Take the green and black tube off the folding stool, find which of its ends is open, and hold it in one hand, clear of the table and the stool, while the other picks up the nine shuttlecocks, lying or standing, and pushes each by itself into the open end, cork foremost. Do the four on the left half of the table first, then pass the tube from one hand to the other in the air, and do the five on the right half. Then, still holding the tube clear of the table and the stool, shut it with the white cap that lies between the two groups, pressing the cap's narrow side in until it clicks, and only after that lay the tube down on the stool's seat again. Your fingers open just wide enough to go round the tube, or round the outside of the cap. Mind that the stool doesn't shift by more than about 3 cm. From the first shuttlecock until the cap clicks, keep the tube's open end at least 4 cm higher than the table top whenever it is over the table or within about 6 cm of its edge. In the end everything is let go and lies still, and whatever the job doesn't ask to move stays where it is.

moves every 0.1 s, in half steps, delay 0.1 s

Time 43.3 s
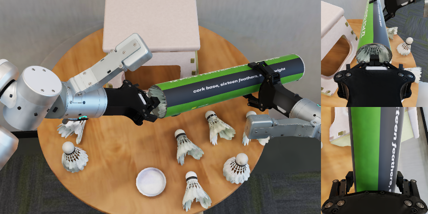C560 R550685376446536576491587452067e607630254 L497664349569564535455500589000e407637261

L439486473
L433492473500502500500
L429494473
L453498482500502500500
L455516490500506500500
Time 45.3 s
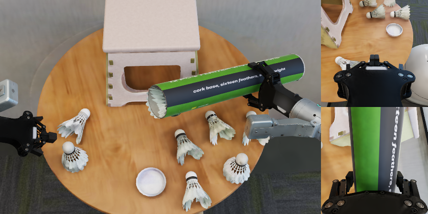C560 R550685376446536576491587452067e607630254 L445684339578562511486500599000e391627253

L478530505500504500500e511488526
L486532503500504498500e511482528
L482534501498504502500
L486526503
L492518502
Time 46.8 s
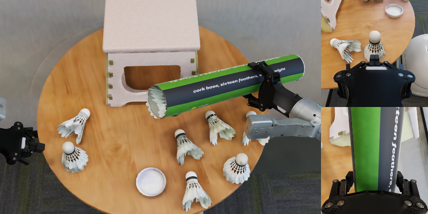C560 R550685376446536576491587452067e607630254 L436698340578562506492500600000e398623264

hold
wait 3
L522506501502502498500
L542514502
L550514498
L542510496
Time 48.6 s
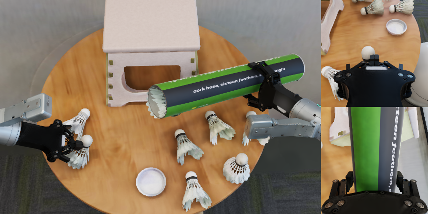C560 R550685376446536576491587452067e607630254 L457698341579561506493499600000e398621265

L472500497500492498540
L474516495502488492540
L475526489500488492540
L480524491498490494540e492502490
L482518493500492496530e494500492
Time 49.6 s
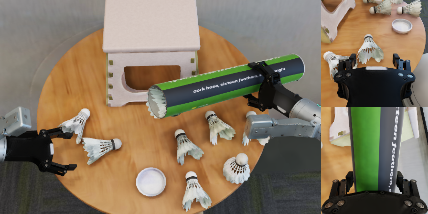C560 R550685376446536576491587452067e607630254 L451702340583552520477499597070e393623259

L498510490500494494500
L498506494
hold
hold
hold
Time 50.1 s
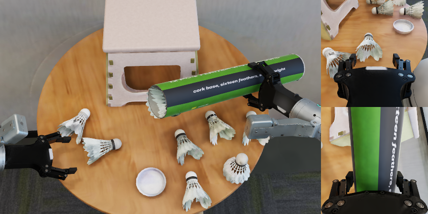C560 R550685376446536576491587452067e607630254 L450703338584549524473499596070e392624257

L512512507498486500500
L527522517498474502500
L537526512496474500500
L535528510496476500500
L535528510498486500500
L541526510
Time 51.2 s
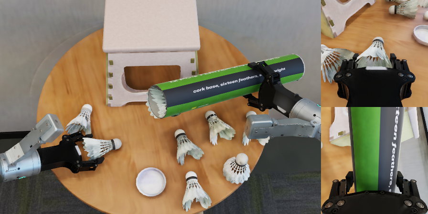C560 R550685376446536576491587452067e607630254 L462711346576550541453500588055e394628257

hold
L520464495498498504500
L540424490498494508500
L550390492500496508500
L546388490500496508500
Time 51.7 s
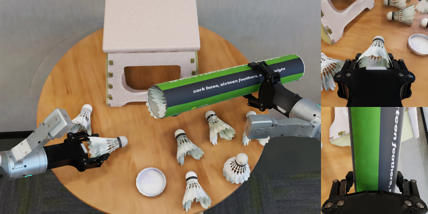C560 R550685376446536576491587452067e607630254 L467704344573554542450500586050e390623256

L544384494502494508500
L540386494500494506500e479470485
L538384496500496506500e486476491
L534386496500494506500
L534384496500496506500
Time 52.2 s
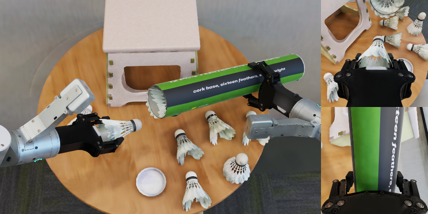C560 R550685376446536576491587452067e607630254 L477677342565561545445498583050e384614253

L532384497502496508500
L520424501504498504500
L510468502
hold
hold
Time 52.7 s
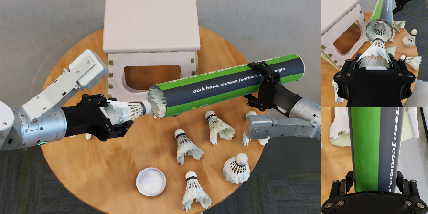C560 R550685376446536576491587452067e607630254 L482660341562563546443496582050e384610255

hold
L525508515
L549518528
L545516518
L537516514
L537520520
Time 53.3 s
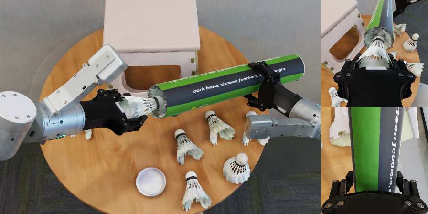C560 R550685376446536576491587452067e607630254 L489662345562563547443496582050e389612260

L539518516
L531516511
L516512505500500502516
L508508502500500502516
L500506500500500500511
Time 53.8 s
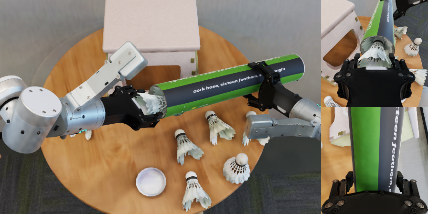C560 R550685376446536576491587452067e607630254 L495665349562563547443495582059e394614265

L498506498
L477498487498506500500
L459488476496514498500
L447480480496516498500
L447480482496516498500
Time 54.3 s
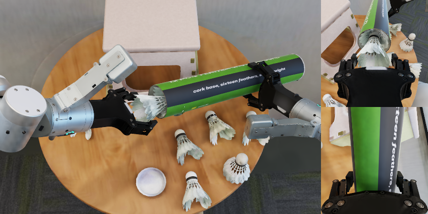C560 R550685376446536576491587452067e607630254 L491664345566563540449498586065e391612262

L466486492498508500460
L482494501500500502460
L502500502500500500460
L508504506500500500466
L525512513500500500478
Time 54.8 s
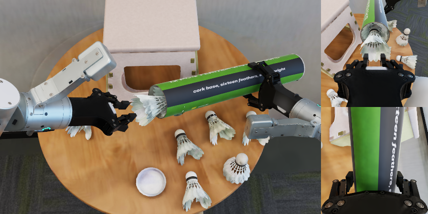C560 R550685376446536576491587452067e607630254 L486662343568564536454500589015e389610260

L537516518500500500494
L549520520
L555520524
L555520524
L553520524e545526530
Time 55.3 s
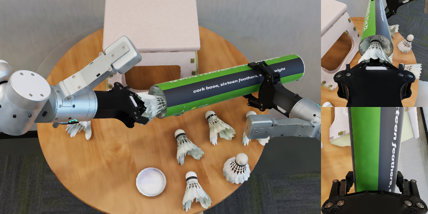C560 R550685376446536576491587452067e607630254 L496665349568563536454500589000e396612267

L541516518e537522522
L535510512
L502500500
L475490485
L449480476
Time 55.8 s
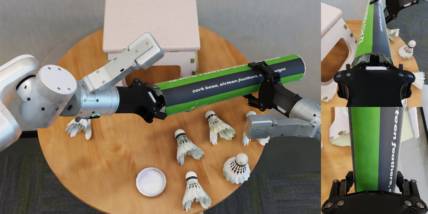C560 R550685376446536576491587452067e607630254 L502667351568564536454500589000e401615270

L441474471
L441472473
L439480475502496500514
L433486477502492500507
L435492477500490500505
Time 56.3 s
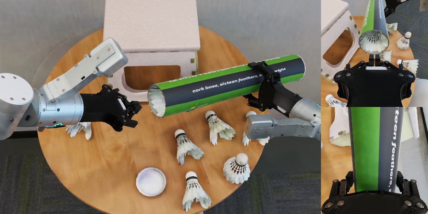C560 R550685376446536576491587452067e607630254 L488662345568563537453499588005e390612261

L437516487502480498506
L440538499504470496508
L460538494500480498506
L468540497502480498512
L462546510506470496511
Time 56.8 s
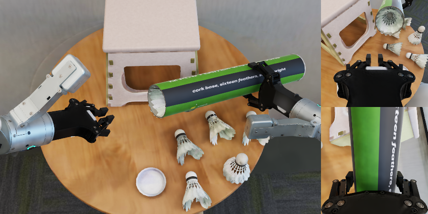C560 R550685376446536576491587452067e607630254 L474666344561561551437498578015e382612250

L456564504502466496517
L458564502502468496512
L458564502502468496517
L456566502502466496512e505536480
L458566502502466496517e507540484
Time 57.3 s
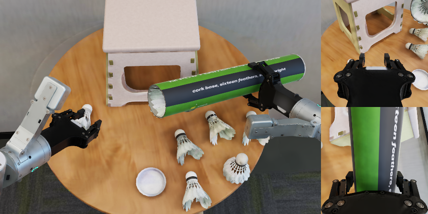C560 R550685376446536576491587452067e607630254 L463678348544555571416497555040e381617245

L460566502502468496512
L462566504502468496524
L466564504502472496519
L480552499500482496511
L486544499500488498500
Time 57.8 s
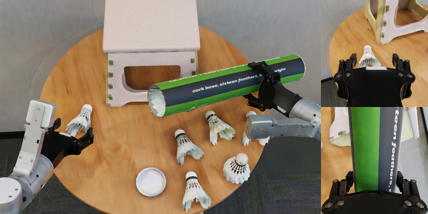C560 R550685376446536576491587452067e607630254 L452692350524551582404499529069e384626244

L490538498500490500500
L494538496500492500500
L496530498
L496526498498496500500
L496520498
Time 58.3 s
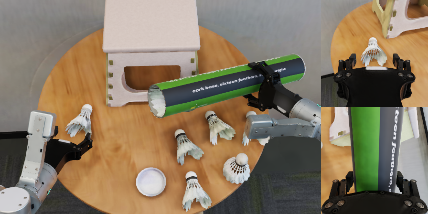C560 R550685376446536576491587452067e607630254 L450700351519550584402499522070e387630244

L498518498500496498500
L496518498
L498518498500496500500
L498516498
L502510498
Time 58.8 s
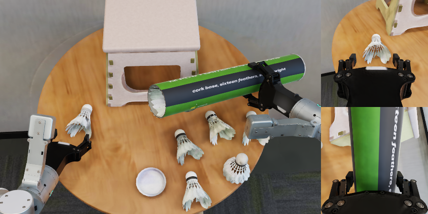C560 R550685376446536576491587452067e607630254 L449704351516550585402500519070e388632244

L502506498
L502502498
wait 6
L509516520
L516530541
L516528547
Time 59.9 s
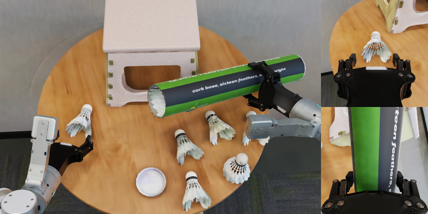C560 R550685376446536576491587452067e607630254 L449707353516550585402500519070e390634246

L510520546
L506512534502500500494
L505506526502500500494
L503502514500500500480
L502498508500500500483
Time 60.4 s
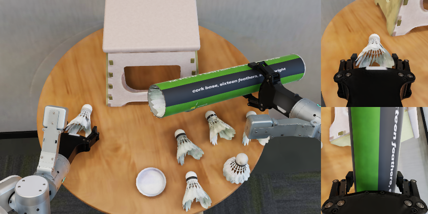C560 R550685376446536576491587452067e607630254 L452712361516550585402500519063e397638251

L500498506500500500489
L500498506
L526466489498514500500
L551436470496528502500
L553416468498534502500
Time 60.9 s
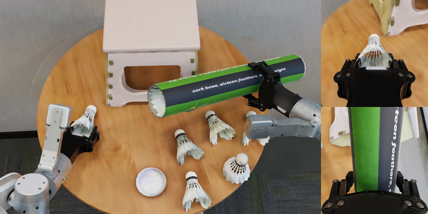C560 R550685376446536576491587452067e607630254 L456709359522552582403500526050e395636251

L549416470498536504500
L543416474498534504500
L541416478498534504500
L535418480498534504500
L531418483498534504500
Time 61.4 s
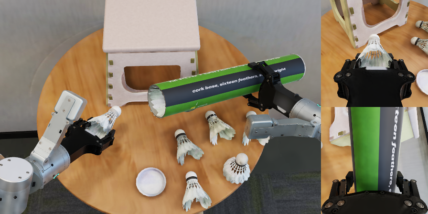C560 R550685376446536576491587452067e607630254 L469690349546557568417499556050e387624250

L527418485498534504500
L528418489498534504500e492474506
L526418491500532504500e496476510
L528418489498532502500
L528420489498534502500
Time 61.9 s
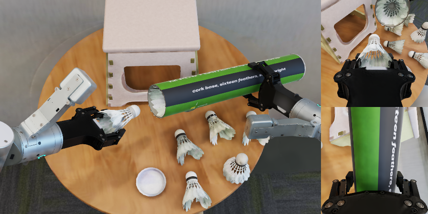C560 R550685376446536576491587452067e607630254 L477672343563561547440500580050e384617251

L528418493500532504500
L516450499500518502500
L506476508
L498496504
L500496502
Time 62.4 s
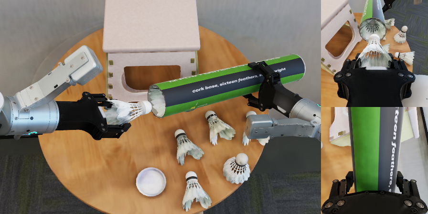C560 R550685376446536576491587452067e607630254 L481661340570563534455501589050e385612255

hold
hold
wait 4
L525508515
L549516530502498500500
L545512522
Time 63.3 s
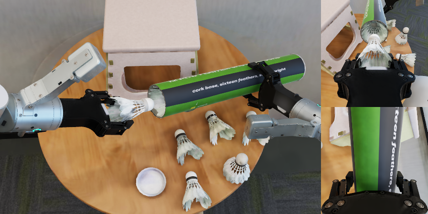C560 R550685376446536576491587452067e607630254 L484661343569563535455500589050e387612257

L541514516
L541520522
L541520516
L533516513
L516512507500500500516
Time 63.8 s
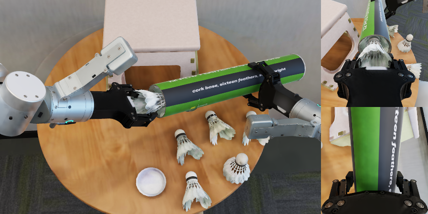C560 R550685376446536576491587452067e607630254 L494665348569562536454499589050e395616265

L506508502500500500516
L500506498500500500511
L500506498
L477496487
L455486476
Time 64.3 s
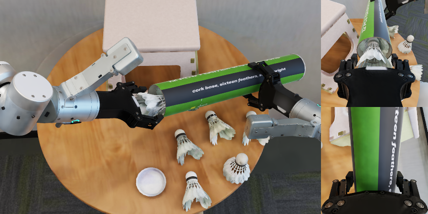C560 R550685376446536576491587452067e607630254 L495665348570562536455499589065e395616265

L445482474
L449482476
L469488485500500500460
L488494495500500500460
L504498500500500500460
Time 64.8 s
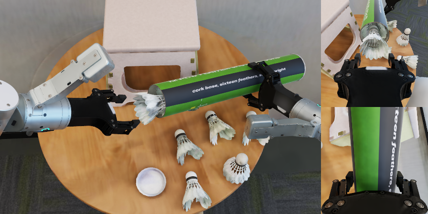C560 R550685376446536576491587452067e607630254 L485662343569563536455499589044e388613259

L508500506500500500466
L525506513500500500478
L537510520500500500494
L551514524
L555514528
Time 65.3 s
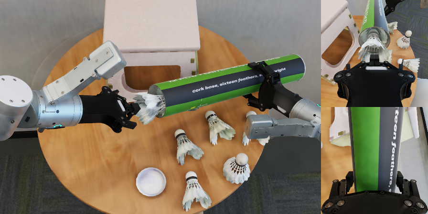C560 R550685376446536576491587452067e607630254 L491664346569563536454499589000e392615262

L555514526
L551512524e545522530
L541508520e537518522
L535506512
L502498498
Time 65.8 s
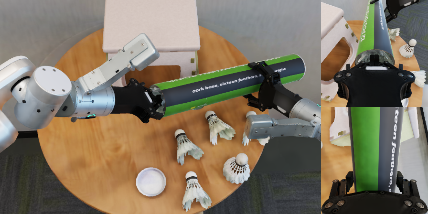C560 R550685376446536576491587452067e607630254 L502667352569563536455499589000e401618269

L475488485
L449480478
L441474473
L441474473
L441476471504504500514
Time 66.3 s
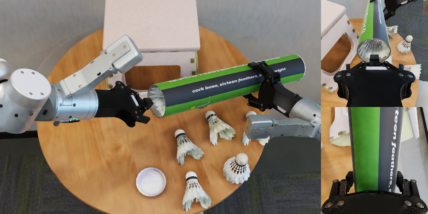C560 R550685376446536576491587452067e607630254 L494663348569563535455499589000e395616264

L438476467506508500508
L436476467508508502505
R481496475500490498490 L455478474516516501509
R462494452500480496490 L471482477522524501510
R474500461500486496490 L483494487514516501508
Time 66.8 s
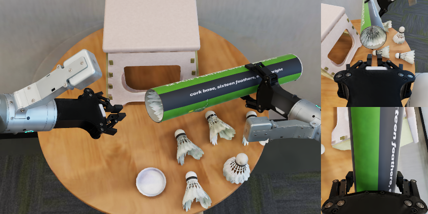C560 R547684373442536573494588452067e608629254 L482658340573560533466490593013e385612254

R476502461500486496490 L489496488514516503513
R466500450500480494490 L493492486520524503512
R474502461500486496490 L494494492514516501508
R474500461500486496490 L492496492514516501513
R466498450498480494490 L493496484520526501512
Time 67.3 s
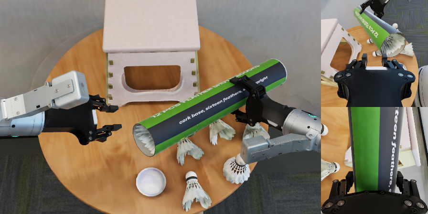C560 R539683363434537565504588453067e611627251 L480656336578556528483476596030e383610252

R474500463498484496490 L492498492514516501508
R476494467500484496490 L494500492514516501512
R468494455502480492490 L495496486520524501510
R460490450502476492490 L495500484522528503514
R460490452500474494490 L495502484524528503510
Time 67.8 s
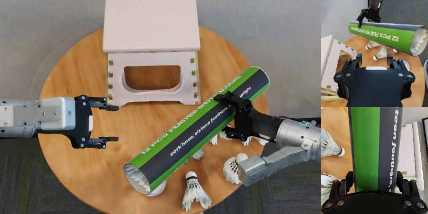C560 R530682351425541552516587454067e613626250 L479655333582553521503459591050e382610251

R462488458500476494490 L501502484524528503520
R462488460502476494490 L503504482524528503516
R460488462502476494490 L507504482522530501509e508516508
R460488466500476492490 L507506482522530501500e510518510
R461486470500474494490 L511506485524528501500
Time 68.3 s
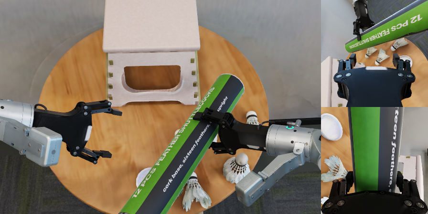C560 R519679340418546534531586459067e612624252 L480656328585552509528440575070e383612252

R461484474502474494490 L511508483524528503500
R465488480502476492490 L515506483522528501500
R463486482502476494490 L517506483522530501500
R465486486502476494490 L517508483524530503500
R465488486500476494490 L517508485524528501500
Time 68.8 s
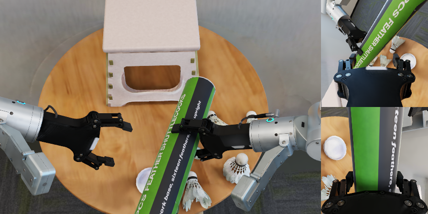C560 R510676333415550514544584469067e608622258 L483658323585553498547427550070e387614256

R480490495500486496490 L512502493514516499500
R482492499502488496490 L512504493512514499500
R482494495502486496490 L512506489516518501500
R478492493500486496490 L514504489514518501500
R490496498500492498490 L508500494508510500500
